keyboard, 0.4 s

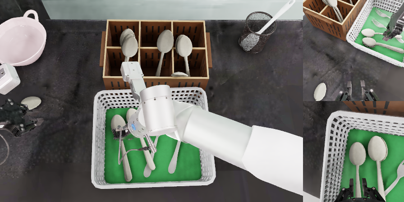R -71 795 262, -31 94 11, 93 28 23, 18. L -280 711 282, 56 76 33, 51 0 -86, 20. Camera 873, -1 91 41, 100 1 0

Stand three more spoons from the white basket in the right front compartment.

R> a9 f35 w3 k1 e1 l2 L> x1
